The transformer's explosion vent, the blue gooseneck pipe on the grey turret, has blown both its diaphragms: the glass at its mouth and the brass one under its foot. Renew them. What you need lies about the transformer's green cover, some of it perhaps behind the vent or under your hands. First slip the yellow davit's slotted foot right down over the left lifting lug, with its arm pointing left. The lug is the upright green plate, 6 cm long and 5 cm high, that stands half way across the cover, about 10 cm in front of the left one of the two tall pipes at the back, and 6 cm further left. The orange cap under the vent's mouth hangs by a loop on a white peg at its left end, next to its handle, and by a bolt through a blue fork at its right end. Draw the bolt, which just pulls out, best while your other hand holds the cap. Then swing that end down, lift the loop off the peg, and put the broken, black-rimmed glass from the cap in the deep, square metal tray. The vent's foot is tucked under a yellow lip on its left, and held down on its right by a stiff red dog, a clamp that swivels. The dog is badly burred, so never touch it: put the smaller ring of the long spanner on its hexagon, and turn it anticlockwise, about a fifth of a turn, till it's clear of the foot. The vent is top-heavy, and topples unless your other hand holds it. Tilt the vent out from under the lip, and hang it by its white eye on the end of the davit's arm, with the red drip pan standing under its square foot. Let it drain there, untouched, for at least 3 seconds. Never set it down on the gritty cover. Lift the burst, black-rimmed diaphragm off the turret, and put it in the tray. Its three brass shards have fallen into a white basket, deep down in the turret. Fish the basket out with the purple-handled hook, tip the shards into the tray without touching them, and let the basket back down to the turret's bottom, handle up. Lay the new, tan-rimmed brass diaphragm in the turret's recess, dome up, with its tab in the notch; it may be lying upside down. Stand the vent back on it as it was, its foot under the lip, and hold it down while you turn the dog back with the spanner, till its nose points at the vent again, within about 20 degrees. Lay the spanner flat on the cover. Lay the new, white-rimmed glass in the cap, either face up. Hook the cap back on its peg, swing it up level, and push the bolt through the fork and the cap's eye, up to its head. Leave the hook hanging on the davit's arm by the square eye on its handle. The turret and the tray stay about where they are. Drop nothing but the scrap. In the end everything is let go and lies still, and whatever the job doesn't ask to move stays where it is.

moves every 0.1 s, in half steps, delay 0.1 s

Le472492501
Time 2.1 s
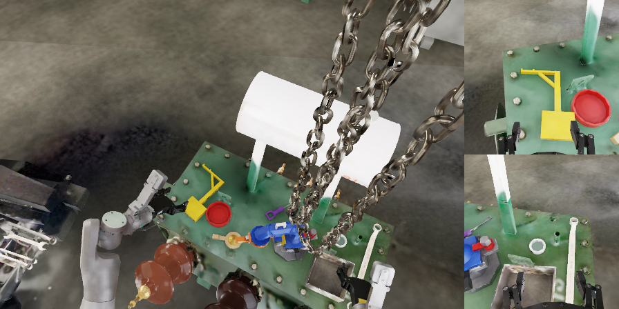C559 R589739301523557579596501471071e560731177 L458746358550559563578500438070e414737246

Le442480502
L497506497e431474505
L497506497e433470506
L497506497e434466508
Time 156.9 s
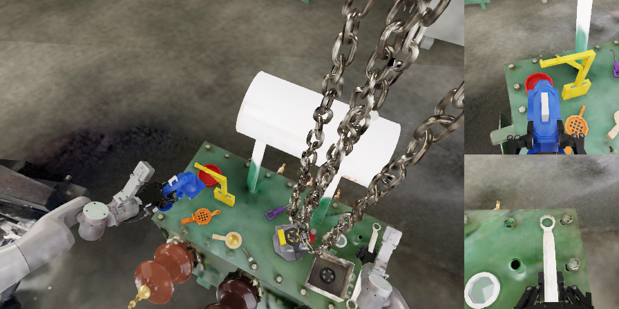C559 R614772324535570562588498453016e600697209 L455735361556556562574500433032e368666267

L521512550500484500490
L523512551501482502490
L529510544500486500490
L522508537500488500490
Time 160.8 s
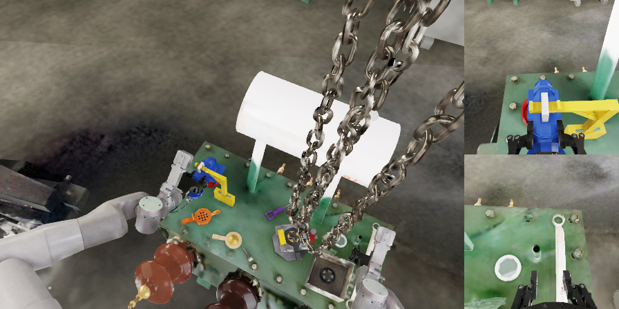C559 R604760319533570563591494459035e603692204 L475742374540555573588500452032e383677290

R437468485496482495500 L494508500
R440470486498482496500 L496508500
R441472483503480497500 L496508500
R438474480506476498500 L496508500
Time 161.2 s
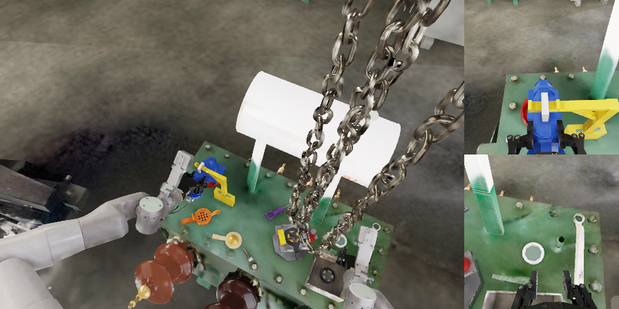C559 R591753317527570566595491471035e605690202 L475742374540555573588500452032e384678290

R449484482504480498500 L496508500
R449494480503480501500 L495508498
R435498479504474505500 L497508497
R445500482502478504500 L497508497
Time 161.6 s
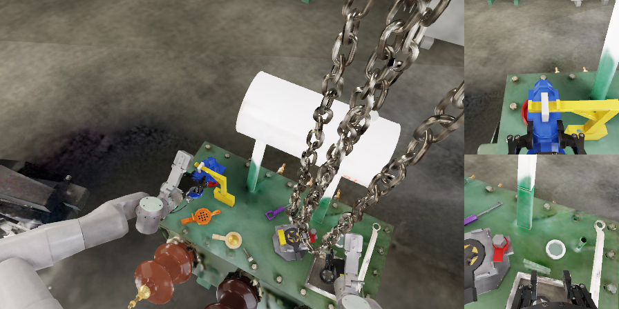C559 R579749314515567573599492487035e606688198 L475742375540555573588500452032e384678290

R446506484497482503500e497510493 L497508497
R436510487496482506500e494514500 L497508497
R433512489494482507500 L497508497
R460508493495488504500 L497506497
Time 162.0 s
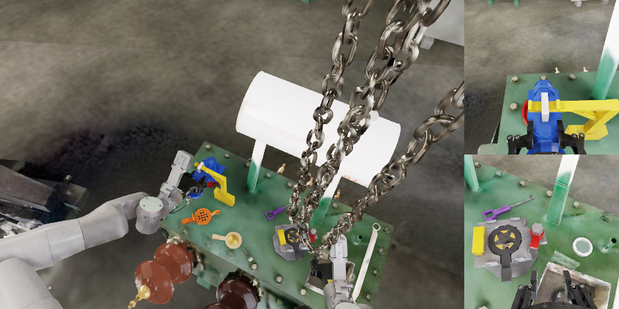C559 R567750312503568574600495500035e606689197 L475742375540555573588500452032e384678290

R465506495497492503500 L498506496
R468506496496492502500 L498506496
R465508495494490502500 L498506496
R472506496496492502500 L498506496
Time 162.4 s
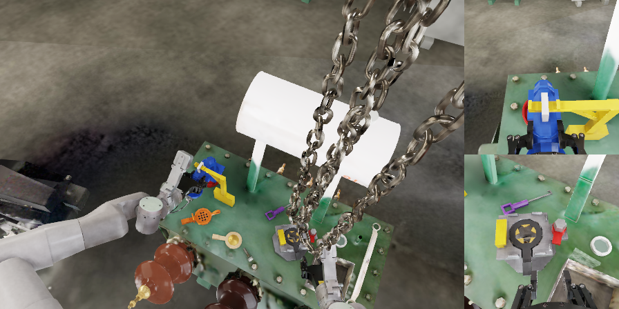C559 R560751311496569572600498507035e605690198 L475742375540555573588500452032e384678290

R479506496496494502500 L498506496
R481506495496494502500 L500506496
R486504497 L501506497
R488504496498496501500 L501504497
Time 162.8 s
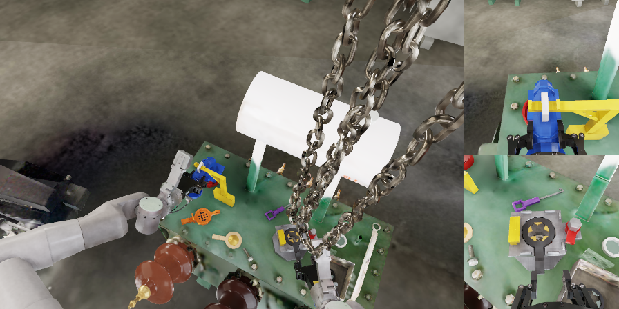C559 R555752310493570571599499511035e605691200 L475742375540555573588500452032e383678290

R488504496 L501504497
R488504496498496501500 L500504496
R488502496 L500504496
R495502498 L501504497
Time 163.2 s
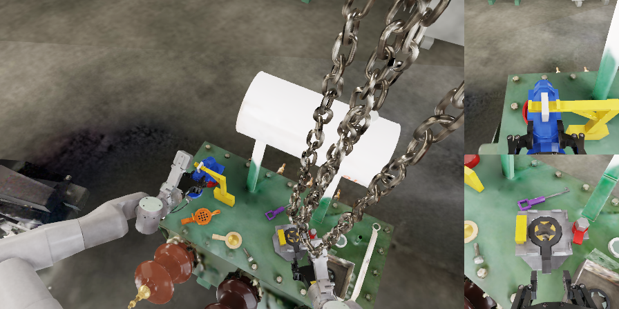C559 R553752310490571570599500514035e605691200 L475742375540555573588500452032e384678290

L501504497
L501504497
L501504497
L501504497
L501504497
L501504497
L501504497
L501504497
L501504497
L501504497
L501504497
L501504497
R496514512 L501504497500500500520
R495526524503500501500 L501504497500500500520
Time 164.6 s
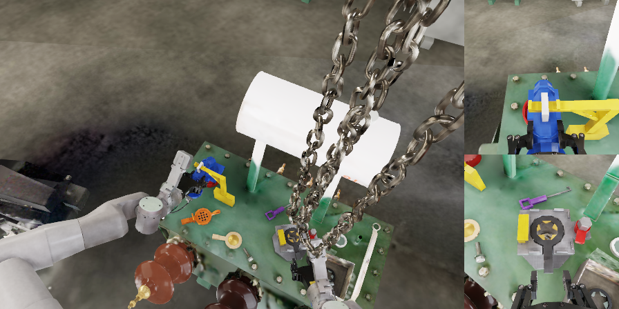C559 R553753310490571570599500514035e604691201 L475742375540555573588500452033e383678290

R492530527 L501504497500500500518
R495532524 L502492504502500499505
R495518515 L494482492
R496506506 L488474481
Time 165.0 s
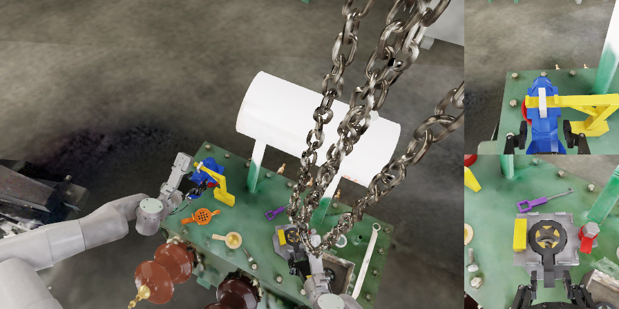C559 R552758315490570570599500514035e602694205 L474744373540556572587501452051e383678289

R498500501 L486470482
L490472487
L492474490
L493476494
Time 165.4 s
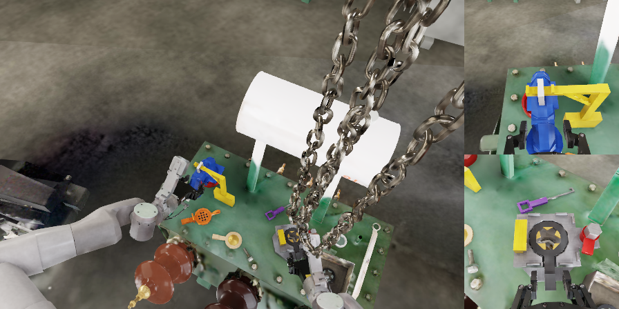C559 R552759316490570570599500514035e602694205 L472741368540556572587501451051e380676286

L495478498
L495480498
L495480498
L495480498
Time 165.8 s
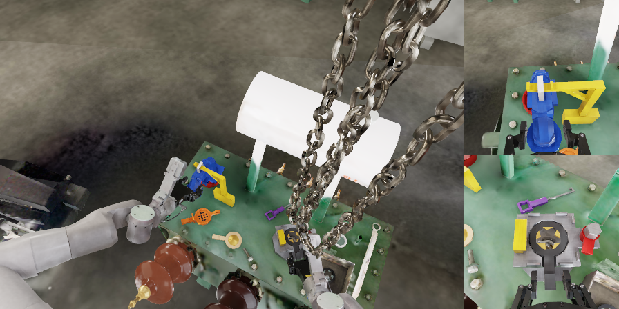C559 R552759316490570570599500514035e602694205 L471739366540556572587501451051e378675284

L496480500
L499484503
L500488506
L500488506
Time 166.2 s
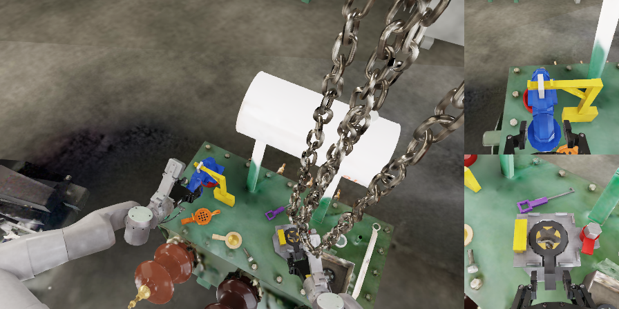C559 R552759316490570570599500514035e602694205 L470738365540556572587501451051e377674283

L500488506
L500488506
L500488506
L500488506
L500490504
L501494502
hold
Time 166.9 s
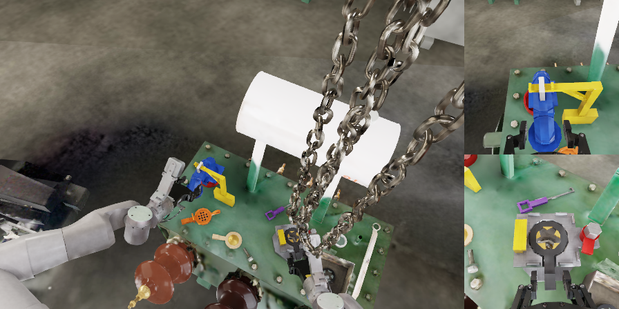C559 R552759316490570570599500514035e602694205 L470737366540556573588501452051e377674283

hold
hold
R500500500500500500464
R500500500500500500464
R500500500500500500477
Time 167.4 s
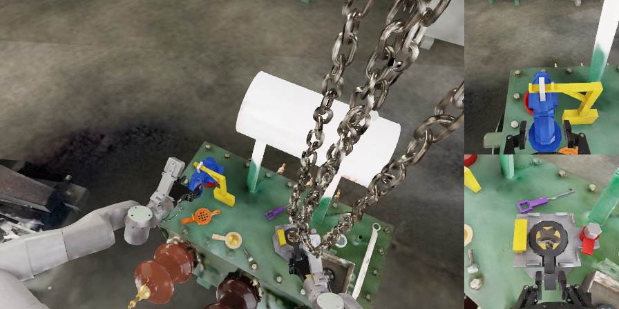C559 R552759316490570570599500514018e602694205 L470737366540555573588501452051e377674283

R500500500500500500486
R500500500500500500486
R500500500500500500486
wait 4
R500492500 L514474507504504498494
R500486500 L526448515509510496494
R501480502 L534432519511512495500
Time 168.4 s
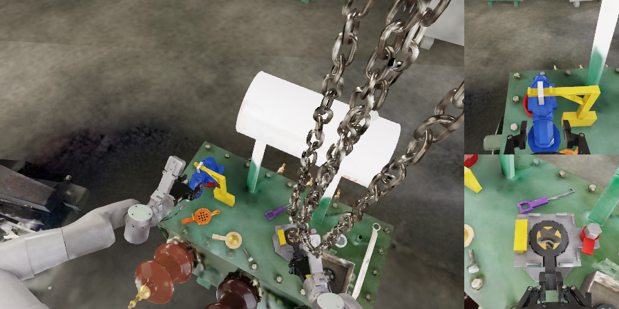C559 R552758315490570570599501514014e602694205 L472733367542554573587501450048e377674283

R503484503 L519456514507506497500
R509470496497500499490 L536468509507508501500
R515454485494498500490 L556474505509514505500
R521440487496498500490 L569466504511516506500
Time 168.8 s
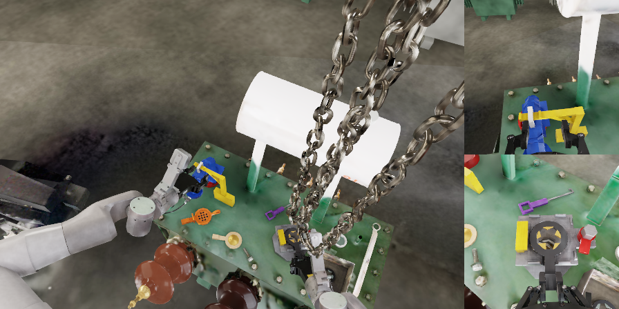C559 R552754314489572569599501515014e603692204 L479725369547549573583504444046e379674286

R531458474490498502490 L566490498509514511500
R537474459484498502490 L569510493506512515500
R544482454481498501490 L572522490504512516500
R529486471489498500490 L549516493504508509500e534522525
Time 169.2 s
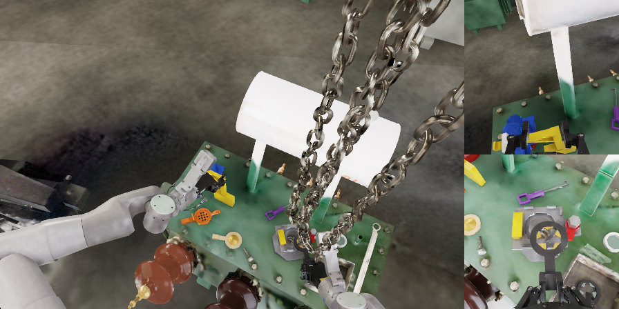C559 R558747307486578561599505516014e607686199 L493723368550549571576514437046e387676293

R532488474489498500490 L546522490502508510500e535526522
R535490459484494502490 L551536487499508513500
R550486460485496500490 L565540484497510514500
R539488473490498498490 L543530489498506512500
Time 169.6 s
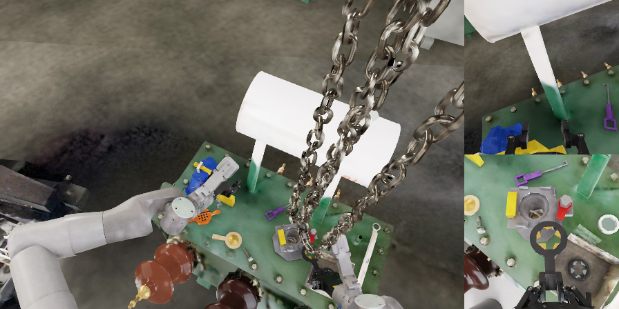C559 R564746299483584552598508519014e608681194 L504728366550552569571521432046e395680299

R541498483496496495490 L539530490498506510500
R550506486499490492490 L547540489493508509500
R563514480497490488490 L557548485491510510500
R543510484497494493490 L538534488494506507500
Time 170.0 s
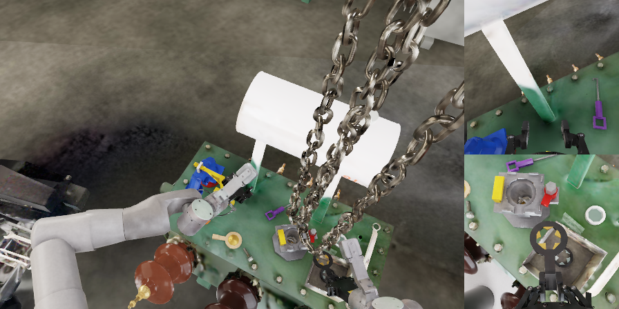C559 R573746295484586548597505525014e609677190 L514734364550558565565524428046e405683304

R525528492498498496490 L534538488490506506500
R516550498500498496490 L540550486486508508500
R510566494 L548556485483508507500e550526510
R503546492 L532540489489506505500e535522505
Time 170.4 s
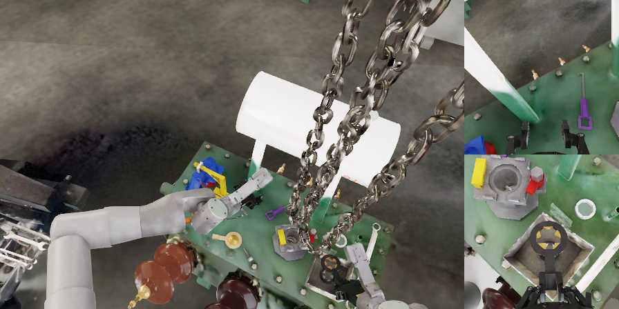C559 R579752295486586548596500527014e609677189 L522743361550565557560521423046e413685306

R500522494 L530544488486504504500
R498506501 L535554485480506504500
R498502501 L541560483480506504500
L527546491486504504500
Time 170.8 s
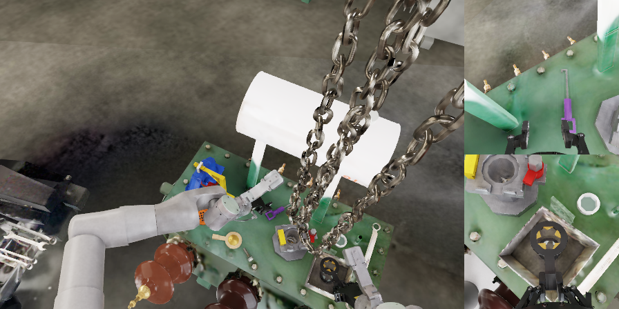C559 R579756294486587548596501527014e609678189 L530751358551572547556514418046e421688308

L521540489486504504500
L518538491489504505500
L518534491491504504500
L514528492490502502500
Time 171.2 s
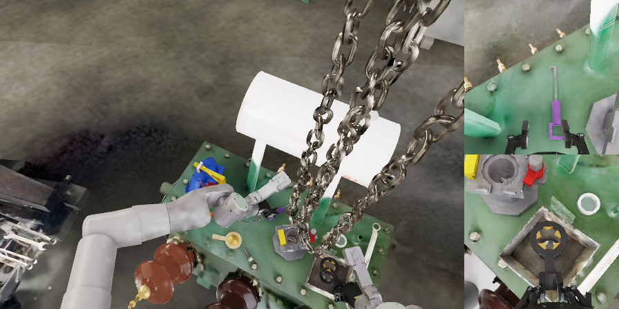C559 R579756294486587548596501527014e609678189 L535758356551576539554507416046e428690308

L511524495493502503500
L508522494494502502500
L505518496494500502500
L503516497
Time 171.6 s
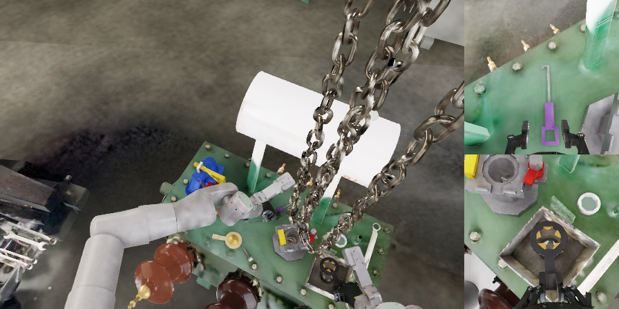C559 R579756294486587548596501527014e609678189 L538762356551579535552504415046e432690308

L504516494494502502500
L506516493494502500500
L504514498e509512496
L502510499
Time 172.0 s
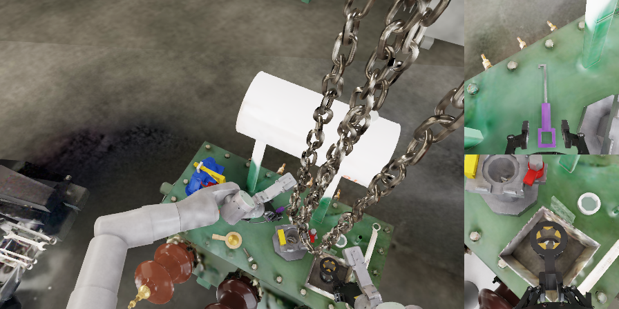C559 R579756294486587548596501527014e609678189 L539764355551580533552502415046e434691308

L500510496
L497506499
L497504499
L497504499
L497504499
L497504499
L497504499
hold
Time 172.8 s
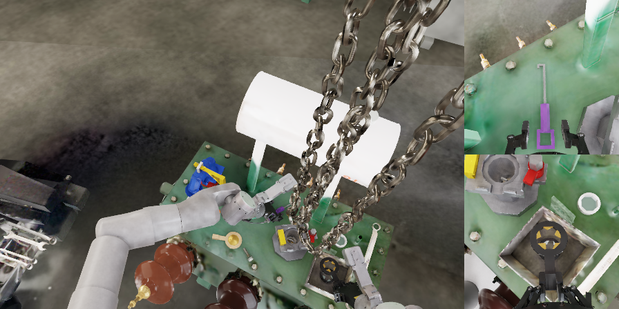C559 R579756294486587548596501527014e609678189 L540765355551580532552502415046e434692308

hold
hold
hold
R500500500499498498516 L505518502
R500500500499498498516 L510536504
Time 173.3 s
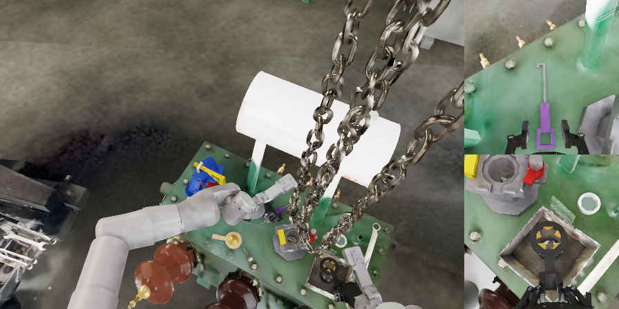C559 R579756294486587547596501527015e609678189 L540766355551580532552501415046e435693307

R500500500500500500514 L514544503
L512542504
R502480495 L508524503
R505464491 L502510499
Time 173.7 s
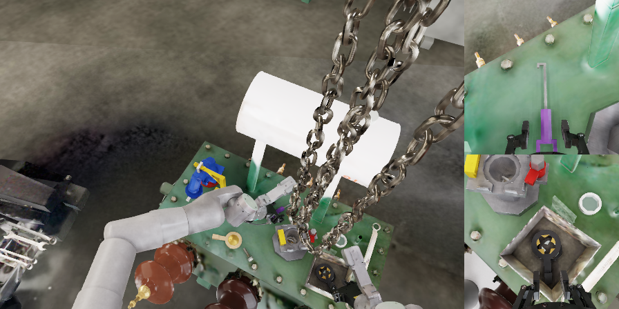C559 R578756293486587547596501528029e609678189 L542773356551580532552501415046e439695306

R507456495
R506472498
R504478498
R503478497
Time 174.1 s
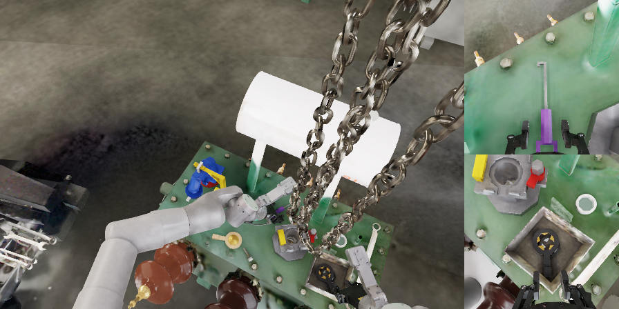C559 R579750292486587547596501528029e609676187 L542774356550580532552501415046e439695306

R504476498
R504480498
R502482499
R501484497
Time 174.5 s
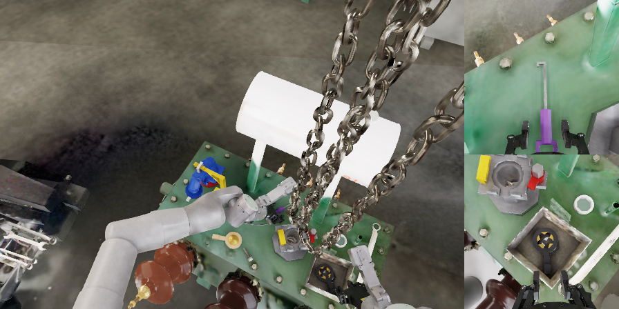C559 R579747291486587547596501527029e609674186 L542774356551580532552501415046e439695306

R502484499
R504484498
R502486499
R502492499
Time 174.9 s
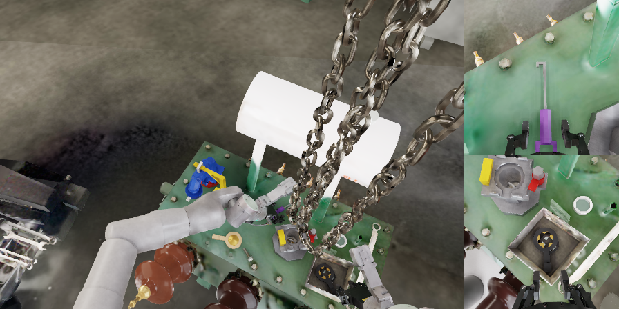C559 R580744291486587547596501528029e609673185 L542774356551580532552501415046e439695306

Re502488499
Re502488499
R503496503
R502496504
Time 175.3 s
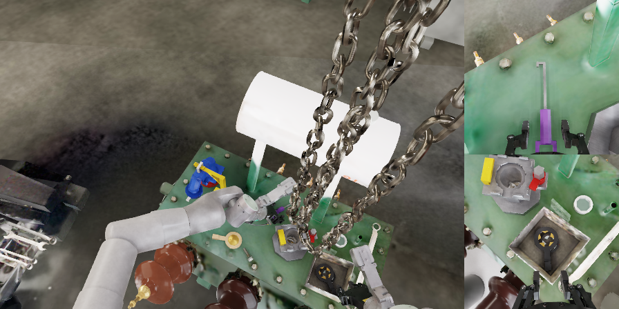C559 R579744290485587547596501528029e610672185 L542774356551580532552501415046e439695306

hold
hold
L500500500498502501460
L500500500498502501460
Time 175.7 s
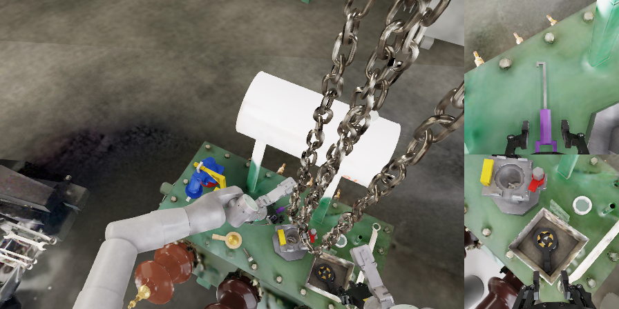C559 R580743291486587547596501527029e610672185 L542774356551580532552501414040e439695306

L500498504500500500467
L501498502500498500486
L501498502500500500486
L501498502500500500486
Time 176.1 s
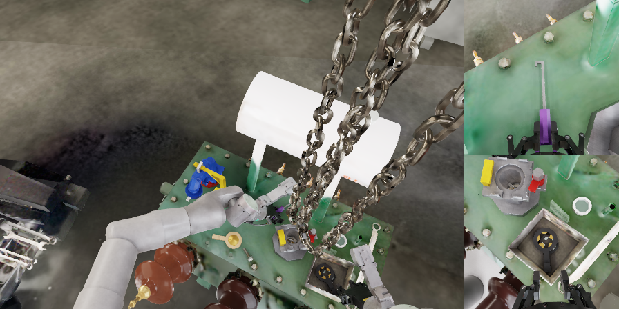C559 R580743291486587547596501528029e610672185 L542774356550580531551501414014e440695306

hold
hold
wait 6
R493500514509494505531 L497468497499502498490
R483498527517488510531 L493440494497504497490
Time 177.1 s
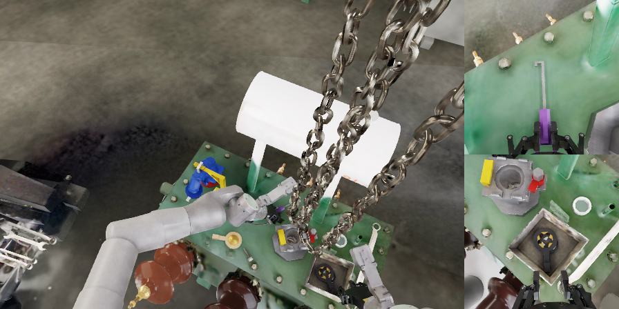C559 R579743292485586548596501529034e610672185 L542773356550581531551501414014e439694307

R485504521515488511520 L493434499
R484504520514488512500 L484438494497510497490
R484504524516488513500 L476438484492518497490
R486504523515488511500 L473442492494514496490
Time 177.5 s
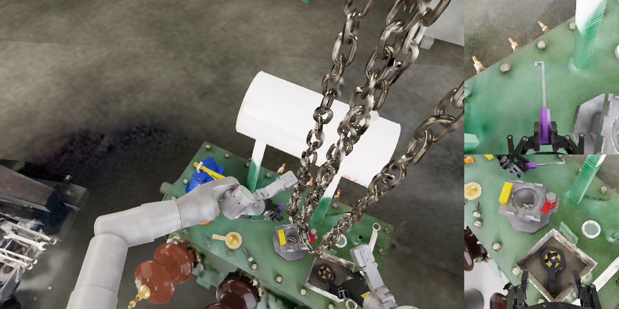C559 R575742297473577557592504538059e610673184 L540761353554581525546497411014e433689309

R482506520514488512500 L472444490494514496490
R480504525516486513500 L469440483492518497490
R483506522515488511500 L472444490495514498490
R483508522515488511500 L472444490494514496490e465476499
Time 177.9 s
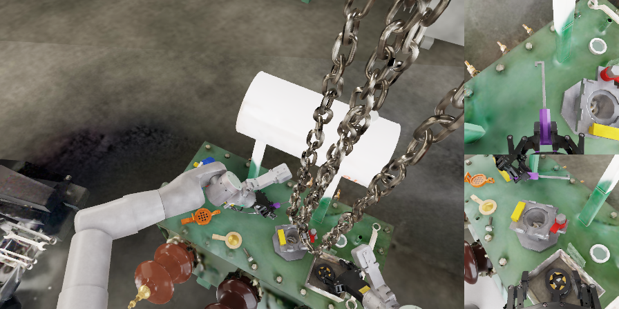C559 R571741303461567563588507547059e609675186 L534749350558580514535490407014e425682310

R478506526516486513500 L470440484492516497490e464474497
R481508523513488510500 L472442490494512496490
R481506523514488512500 L476440488496514495490
R478504526516486513500 L472440484494518496490
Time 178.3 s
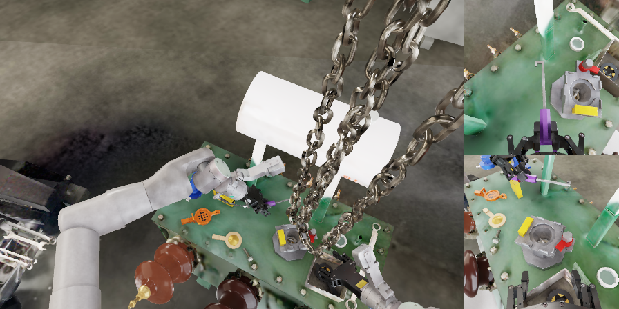C559 R568741308450555567582507556059e609678190 L529738347561579503525484404014e419676310

R482508525515488509500 L472446490494514496490
R477506527518484512500 L484472498524542496490
R473504533522480517500 L494494500557572496490
R473506539523480519500 L494502496566582497490
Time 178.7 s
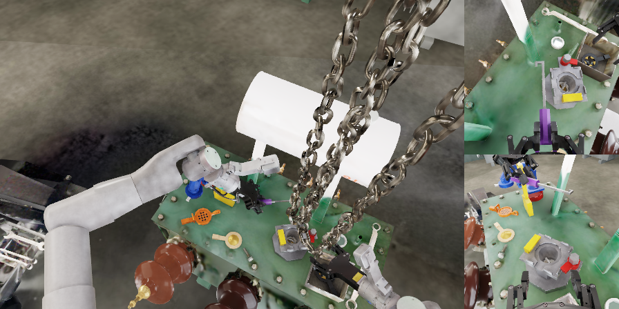C559 R563740314438540567575506566059e607683197 L525729345563577496499496400015e416670309

R472504542523482519500 L494502496566584497490
R470504543525482518500 L495504498566584498490
R467504542525482518500 L495504498566582497490
R478506526513490510500 L498504496566582497490e498504501
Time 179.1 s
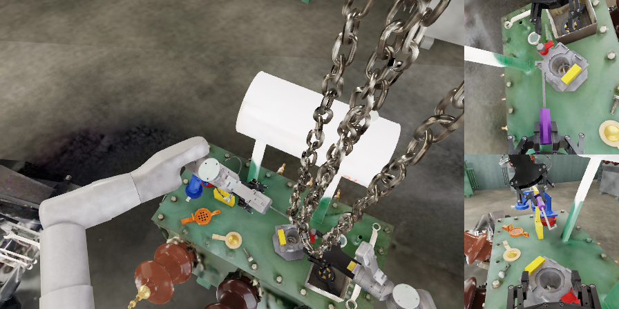C559 R558739321424519563564501577059e602692208 L525729345563577496442543430015e416666309

R492506512 L497504499566582497490e500508500
L498502496562582494490
L499502498563582496490
L497504497566582497490
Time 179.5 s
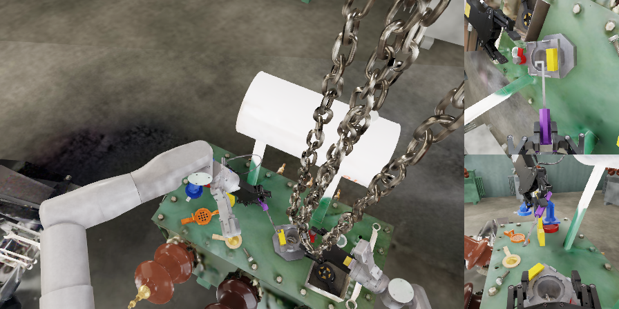C559 R556740324422515561562501579059e599696213 L525729345563577495423563504015e416666309

L498502496565582495490
L500502494563582496490
L498504494568588496490
L497504493574596495490
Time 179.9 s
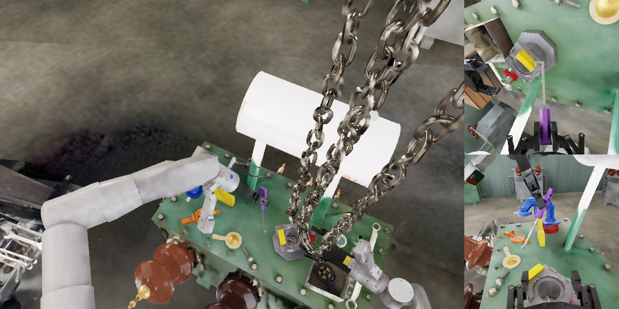C559 R556740324422514561562501579059e599696213 L525729346564577497445548568015e416666309

L494506490581606497490
L490508487589616500490
L487510484594622502490
L509504468561596501490
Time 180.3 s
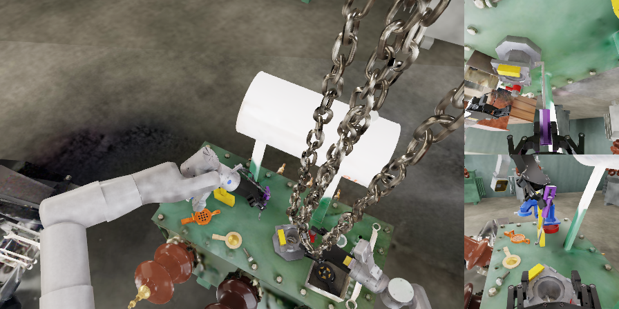C559 R556740324422514561562501579059e599696213 L527728347566575498494509599015e417664310

L535496459521560498490
L551486472498528494490e548518511
L555484475491518493490e550524510
L561484470487518490490
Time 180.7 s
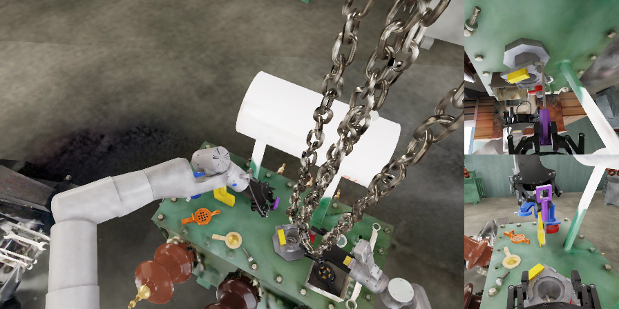C559 R556740324422514561562501579059e599696213 L534725340565574483533493594014e425662311

L558486472490520491490
L557488474492518492490
L555490477492516492490
L549492477493516494490
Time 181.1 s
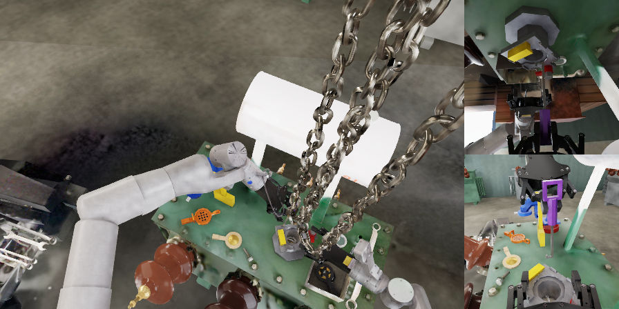C559 R556740324422514561562501579059e599696213 L546722334566568469546497589014e436665312

L537496485494512496490
L522510491495506498490
L511522495
L505526496497502499490
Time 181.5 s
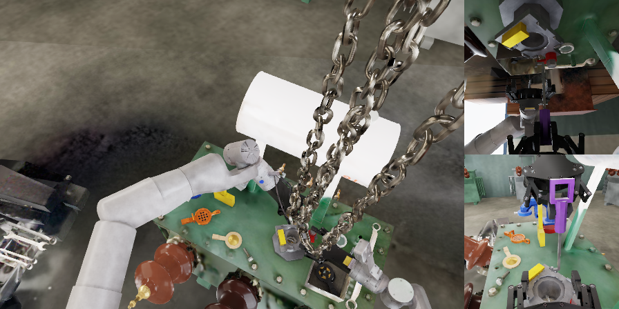C559 R556740324422514561562501579059e599696213 L552721331565565461552498585014e445667311

L504522498
L502520499
L503518497
L501518497
